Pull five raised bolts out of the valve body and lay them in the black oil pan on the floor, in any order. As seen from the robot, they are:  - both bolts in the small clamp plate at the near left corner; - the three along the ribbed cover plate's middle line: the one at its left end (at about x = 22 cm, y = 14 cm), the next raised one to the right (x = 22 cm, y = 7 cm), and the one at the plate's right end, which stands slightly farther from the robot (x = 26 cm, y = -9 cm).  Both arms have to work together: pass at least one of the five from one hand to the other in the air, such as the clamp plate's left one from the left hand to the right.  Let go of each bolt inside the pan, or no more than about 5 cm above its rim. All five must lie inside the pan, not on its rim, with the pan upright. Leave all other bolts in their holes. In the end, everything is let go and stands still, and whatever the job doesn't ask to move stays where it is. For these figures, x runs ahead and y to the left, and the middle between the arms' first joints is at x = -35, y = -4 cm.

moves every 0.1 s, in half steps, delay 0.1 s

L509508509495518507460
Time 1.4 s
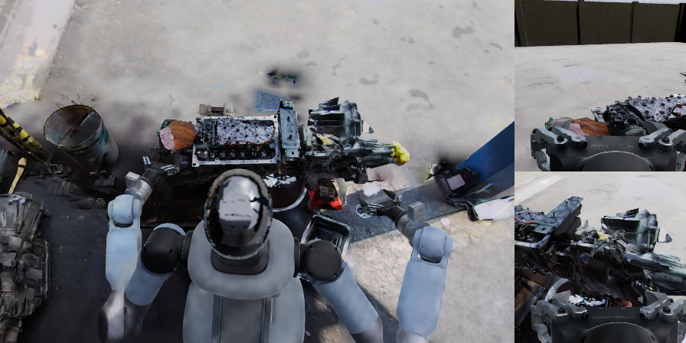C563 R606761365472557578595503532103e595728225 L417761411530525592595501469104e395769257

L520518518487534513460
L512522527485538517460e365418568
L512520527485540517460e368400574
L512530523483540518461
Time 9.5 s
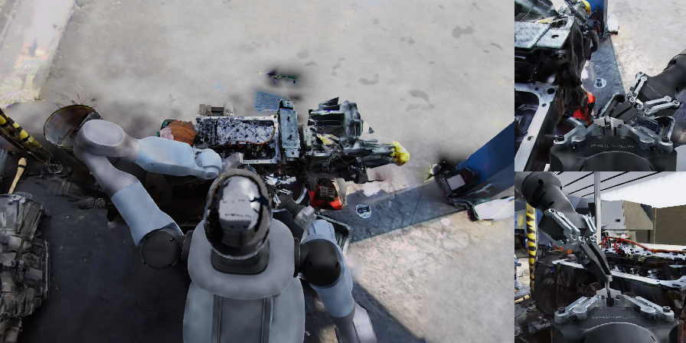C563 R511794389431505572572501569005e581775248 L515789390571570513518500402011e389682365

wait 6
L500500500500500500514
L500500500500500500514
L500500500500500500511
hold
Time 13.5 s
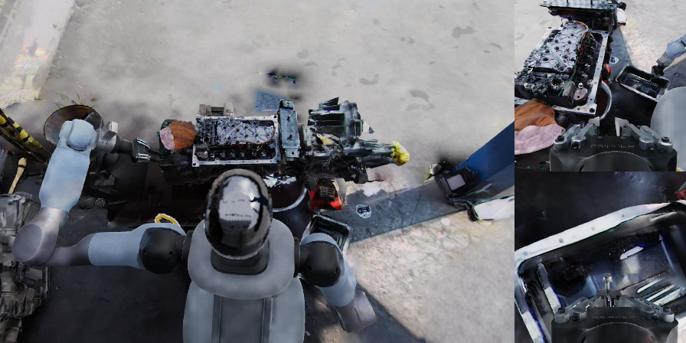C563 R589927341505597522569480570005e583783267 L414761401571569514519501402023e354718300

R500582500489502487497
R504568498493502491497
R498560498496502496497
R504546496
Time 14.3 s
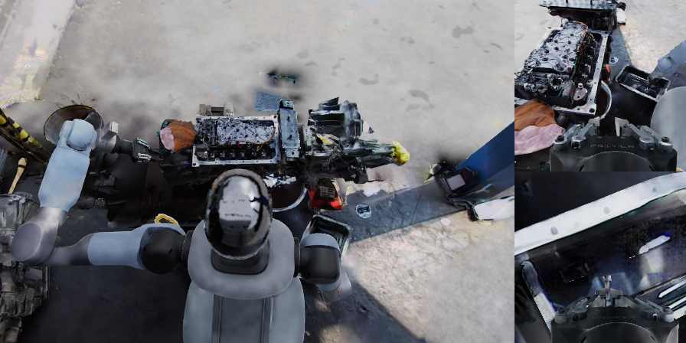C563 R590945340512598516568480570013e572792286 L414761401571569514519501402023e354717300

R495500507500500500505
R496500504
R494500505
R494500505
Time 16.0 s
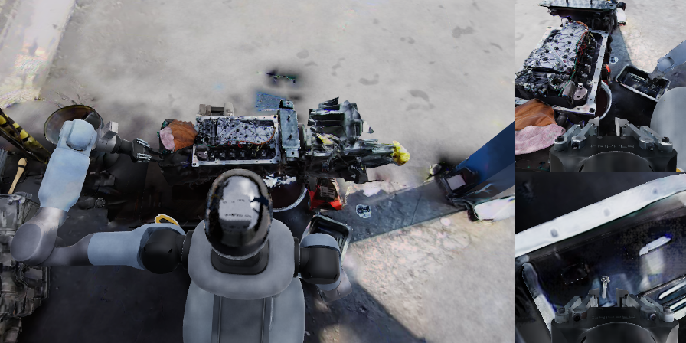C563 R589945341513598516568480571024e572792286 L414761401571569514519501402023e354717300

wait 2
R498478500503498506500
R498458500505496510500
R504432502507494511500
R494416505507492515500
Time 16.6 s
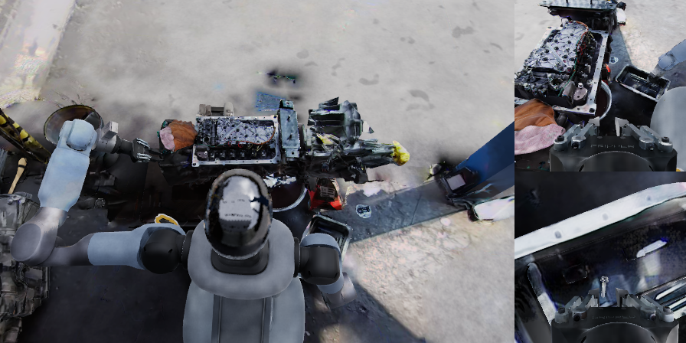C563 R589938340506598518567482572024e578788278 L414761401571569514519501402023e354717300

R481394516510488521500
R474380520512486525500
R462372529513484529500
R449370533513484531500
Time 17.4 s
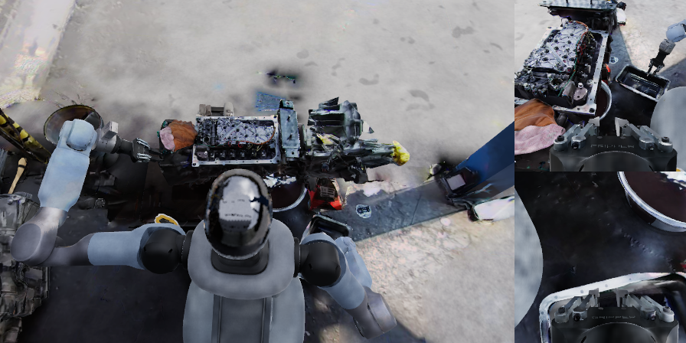C563 R569891351463588530556495583024e597770259 L414761401571569514519501402023e354717300

R420392547513486529500
R422392547512486527500
R422394547510486525500
R420392549510488523500
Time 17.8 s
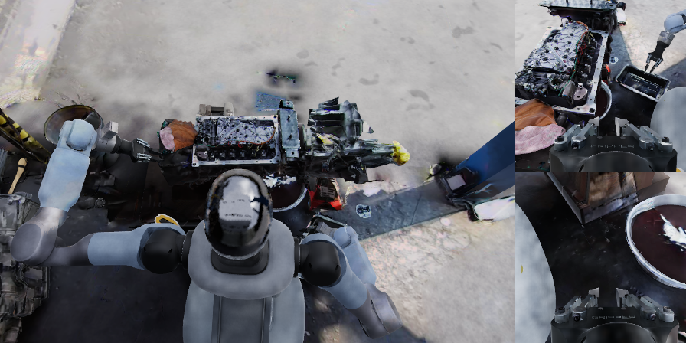C563 R551870360443576531548500588024e600769260 L414761401571569514519501402023e354717300

R422390551512490519500
R420390549510490519500
R418390551510490517500
R420390551509492513500
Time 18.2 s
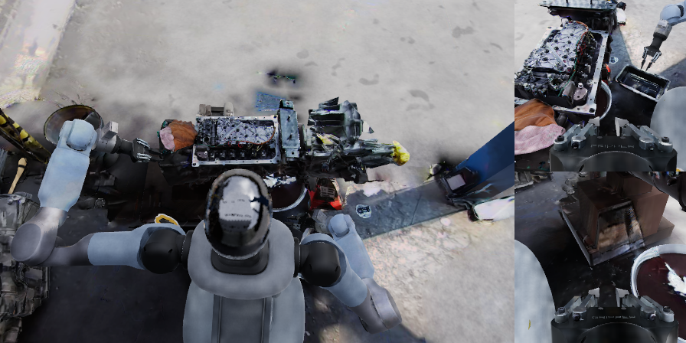C563 R537851369432567531542501591024e600770263 L414761401571569514519501402023e354717300

R414390548507494511500
R414388548505494512500
R412386546505496510500
R416388548505496506500
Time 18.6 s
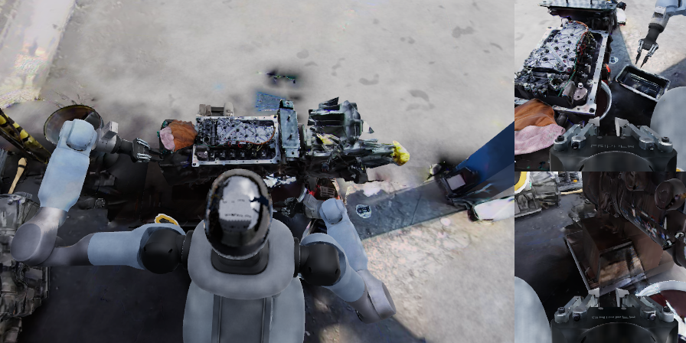C563 R519827380426560531539501592024e598775273 L414761401571569514519501402023e354717300

R412388546504496504500
R416388550
R414388546
R416390546507498505500
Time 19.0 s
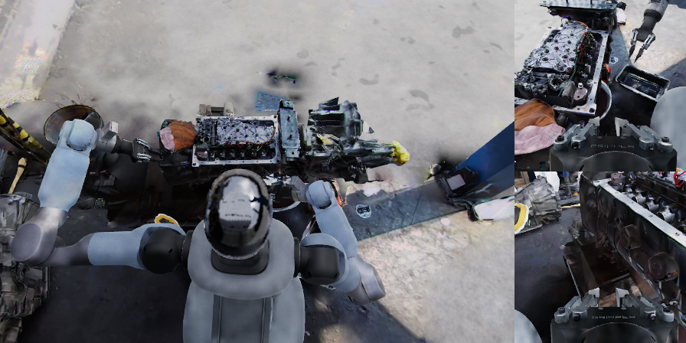C563 R504809388425559530538501592024e597779286 L414761401571569514519501402023e354717300

R448430527502500500500
R450432526e686290678
R449428537495504486500e654250719
R428412551495506486500e577260732
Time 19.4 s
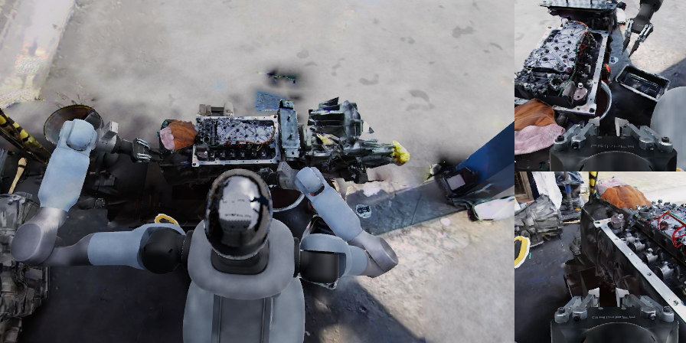C563 R487789394422554530536502593024e608762315 L414761401571569514519501402023e354717300

R429416564496510482500e517278717
R426438573496510478500e467308696
R420454577498508478500e431340671
R428478567500504480500e421386625
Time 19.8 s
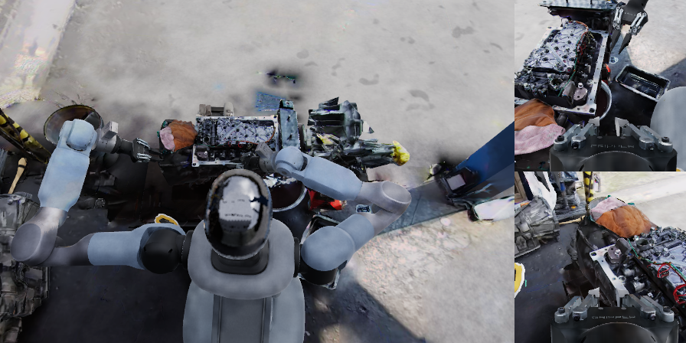C563 R470776405429563530541502591024e609731349 L414761401571569514519501402023e354717300

R439496556499504484500
R450506545497504488500
R455508540497504490500
R469510533497504492500e449456537
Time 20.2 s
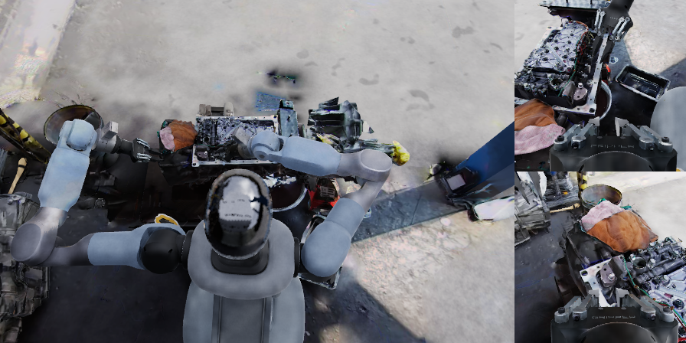C563 R458776414435570530543500590024e594717366 L414761401571569514519501402023e354717300

R474506526499502494500
R490504519
R497502506e492488505
R502502502e500490500
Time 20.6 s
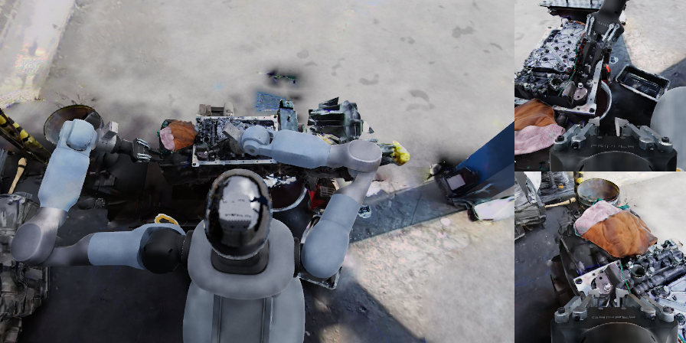C563 R455777417437572531543500590024e588713371 L414761401571569514519501402023e354717300

hold
hold
hold
R492512505
R487524509
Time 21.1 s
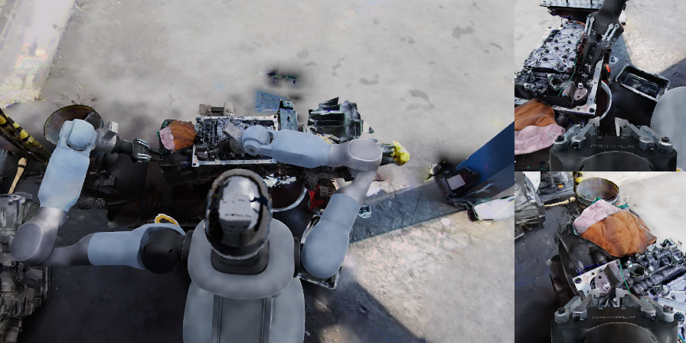C563 R454778417437571531544499590024e587711371 L414761401571569514519501402023e354717300

R481536512e473486514
R477542514e467480517
R481536514
R485530511
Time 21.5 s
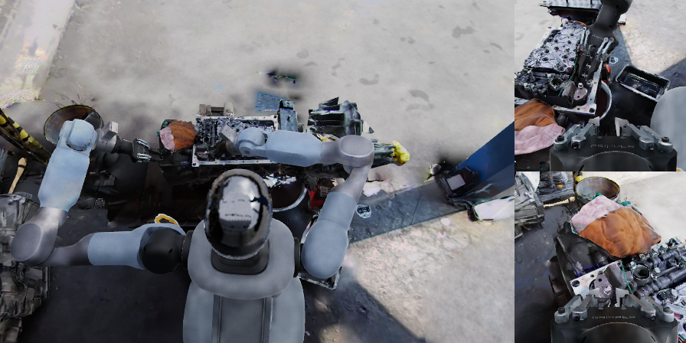C563 R450785420437572531544499590024e582709374 L414761401571569514519501402023e354717300

R489522507e477476510
R492518505e477462510
R501506506500502498477
R500502504498502500477
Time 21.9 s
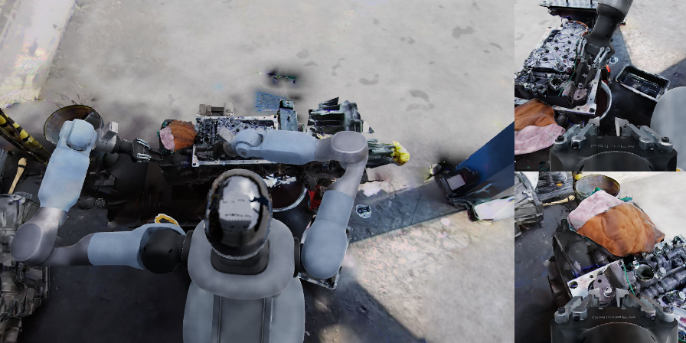C563 R448788421438572531544500590015e578707375 L414761401571569514519501402023e354717300

R500500500500500500486
R500500500500500500492
R500500500500500500492
R500500500500500500492
R500492500
R500484500
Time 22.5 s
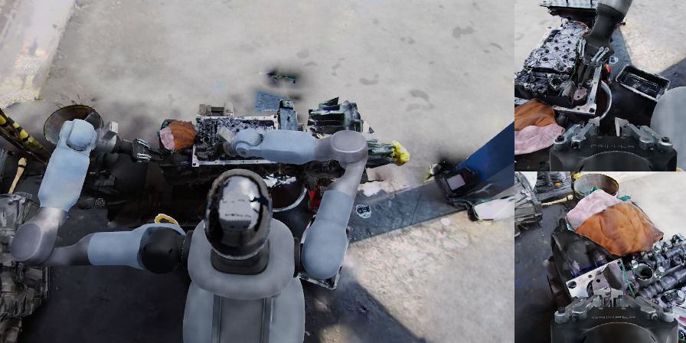C563 R448788421438572531544500590010e578705375 L414761401571569514519501402023e354717300

R498470500e496458498
R500462502e494446497
R500456500
R500454500
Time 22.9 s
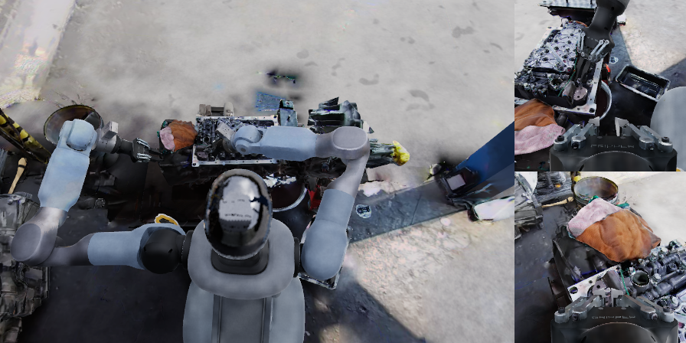C563 R448781421438572531544500590010e577699375 L414761401571569514519501402023e354717300

R500470500
R500486502e500480496
Re498486498
hold
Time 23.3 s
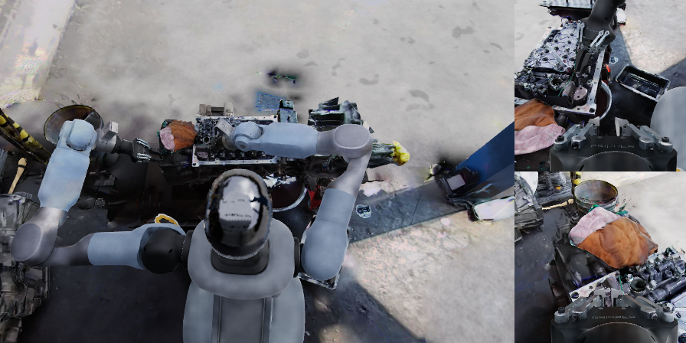C563 R448777421438572531545500589010e577695374 L414761401571569514519501402023e354717300

hold
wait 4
R511486489
R522472476
R543470464
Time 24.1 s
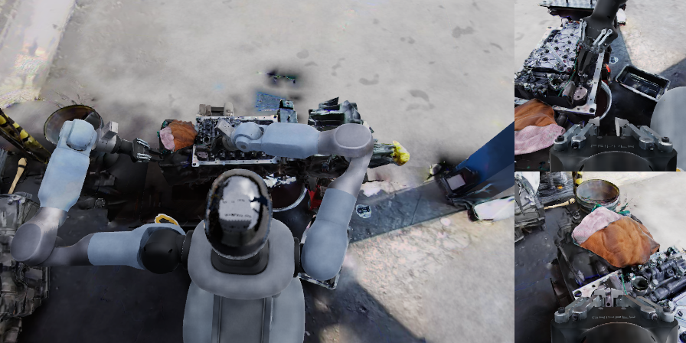C563 R450775418438572531544500590010e580692372 L414761401571569514519501402023e354717300

R556476451e553456463
R577500437e570464452
R592518432
R600552433
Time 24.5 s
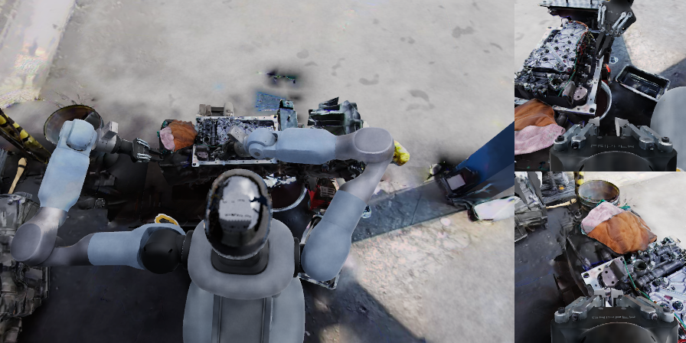C563 R462773409437571531545500590010e591688366 L414761401571569514519501402023e354717300

R597570437
R595590441
R592598446
R592602450498500502492e571564436
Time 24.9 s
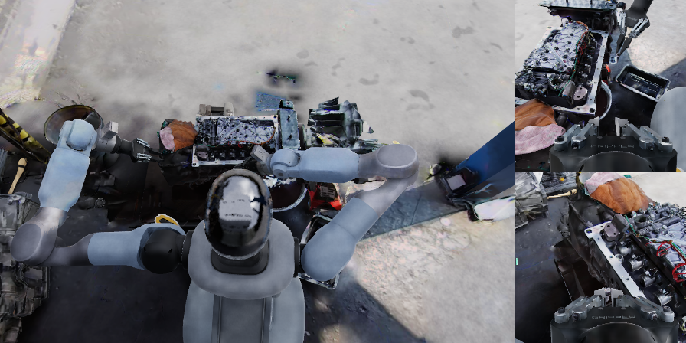C563 R484790397437571532544499590010e609695352 L414761401571569514519501402023e354717300

R594602452e568566428
R594602452
R592600454
R595600458496504496492
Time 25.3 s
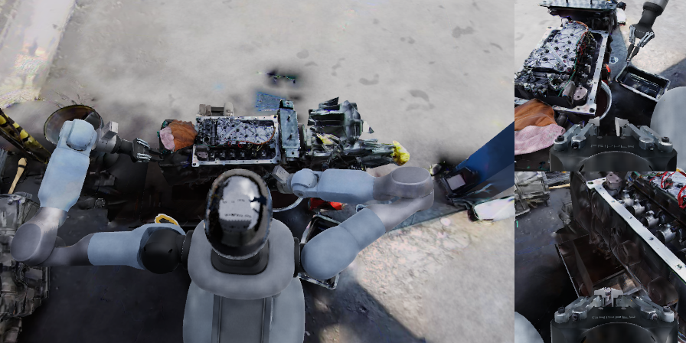C563 R502809388436570531543499590010e620705339 L414761401571569514519501402023e354717300

R599602459495506494492e536544433
R595600460495506494492e532546433
R597602459495508492492
R597600459495506490492
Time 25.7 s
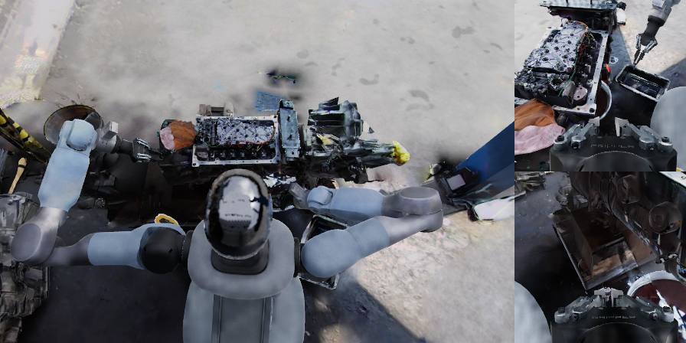C563 R521829380440573532546499589010e626712328 L414761401571569514519501402023e354717300

R601604457495508488492
R601604459495508486492e511530465
R601602457493508485492e509532467
R601600459492510483492
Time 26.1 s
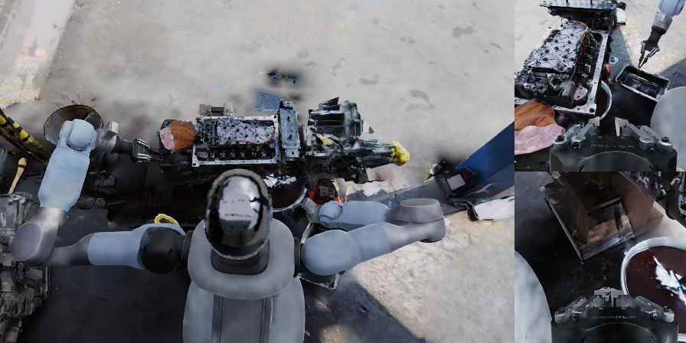C563 R540849371448579531549498587010e628717322 L414761401571569514519501402023e354717300

R599600459494510480492
R600602455494512478492
R598602455492512479492
R598600455490512477492e493542495
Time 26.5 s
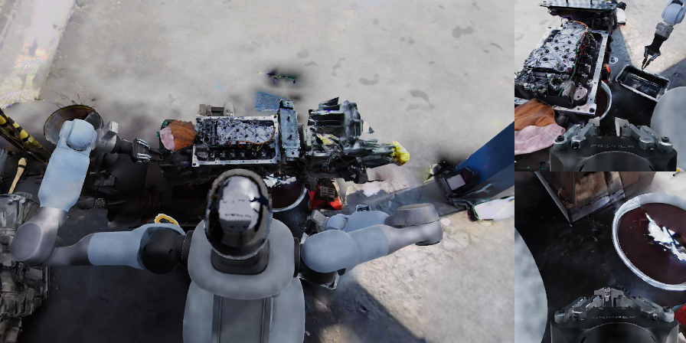C563 R559869363462587532556495583010e627724321 L414761401571569514519501402023e354717300

R601600457492512475492e493548491
R599600457492512475492
R598600455490512475492
R593602462492512475492
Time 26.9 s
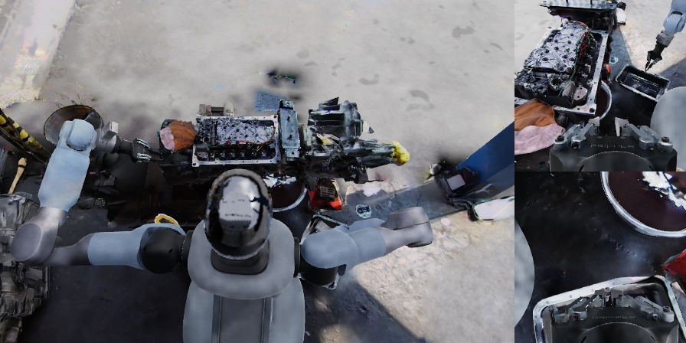C563 R578888355480594528562490578010e624734322 L414761401571569514519501402023e354717300

R591608462492512473492e472574502
R568614470492512475492e460590502
R548618480492514475492
R525612492494510478492
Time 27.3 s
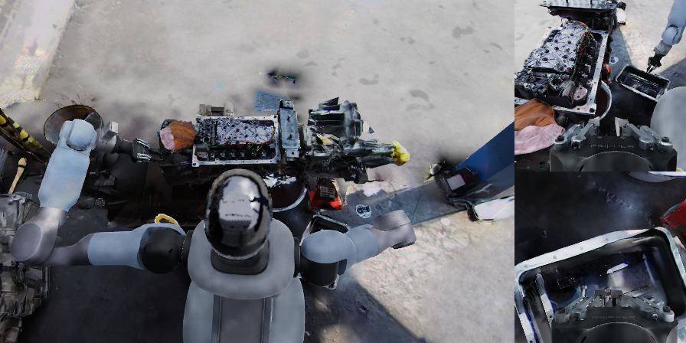C563 R590911349499597523566483573010e616750325 L414761401571569514519501402023e354717300

R518602498496508480492
R520590496496506482492e437584490
R516580499497506486492e440576481
R518566498497506490492
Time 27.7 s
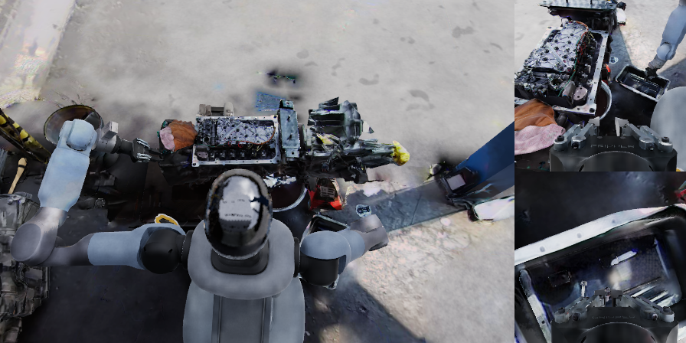C563 R591930349510597520567479571010e603767326 L414761401571569514519501402023e354717300

R516556499497504492492
R516542499
R514532499
R514516499500500498516
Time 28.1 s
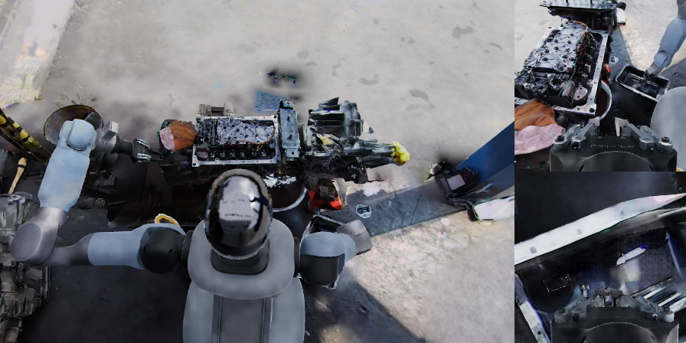C563 R591938349513597518568478570010e594775325 L414761401571569514519501402023e354717300

R510506499502500498516
R506502497500500500512
R501502494
hold
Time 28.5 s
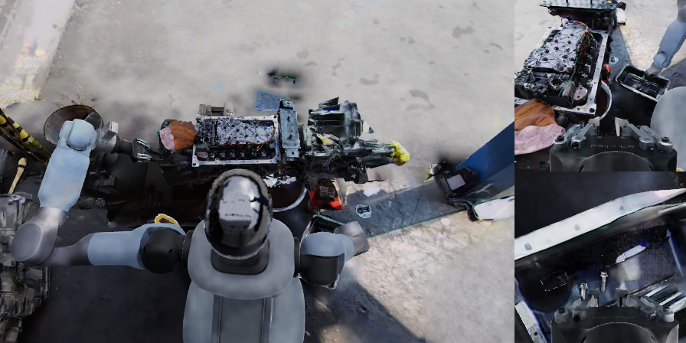C563 R592940349513597518568478570023e593776325 L414761401571569514519501402023e354717300

R504500500
R504500500
R504500500
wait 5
R500480498502498504500
R500458500505498508500
R498434502507496511500
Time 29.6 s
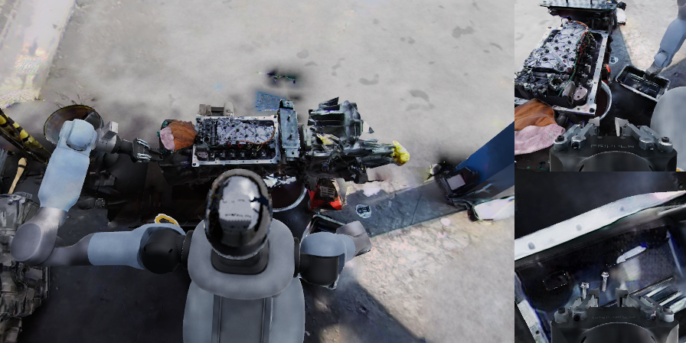C563 R593936348511597520568478570023e598772324 L414761401571569514519501402023e354717300

R484420505508494517500
R472402506508492521500
R467388511510492525500e585410464
R453378518513492529500e580408451
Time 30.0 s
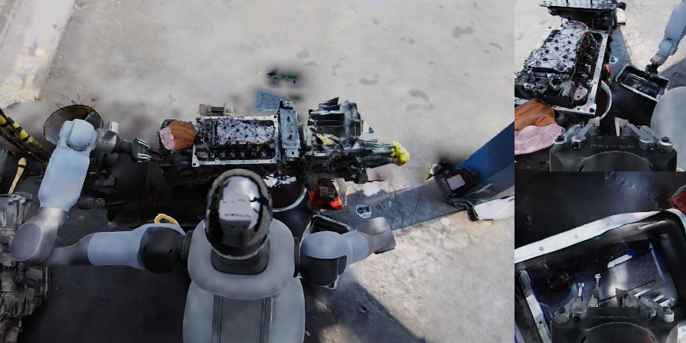C563 R591917350496596527566482573023e613756321 L414761401571569514519501402023e354717300

R442374521513492531500
R428376530513490531500
R423380537513490531500
R417386539513490531500e530444457
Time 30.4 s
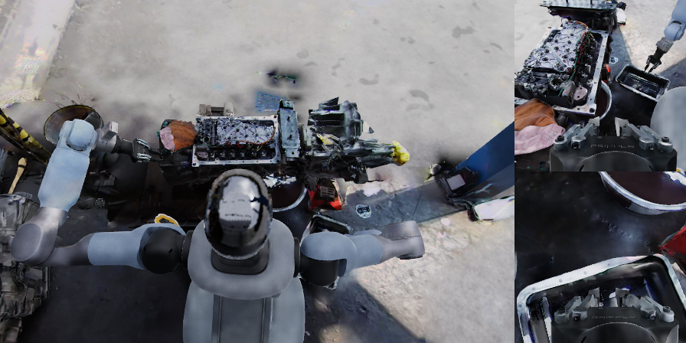C563 R579893355474590534564490576023e625740313 L414761401571569514519501402023e354717300

R417390543515492529500e524456458
R417392541513492529500
R415392538512490527500
R420390547514492525500
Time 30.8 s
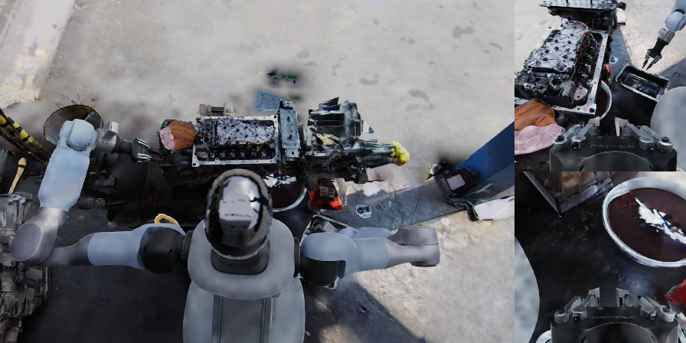C563 R563871364454579539560495580023e629731307 L414761401571569514519501402023e354717300

R417390543512494525500
R417390543510496521500e508480473
R417390543510496519500e506484475
R415390540508498517500
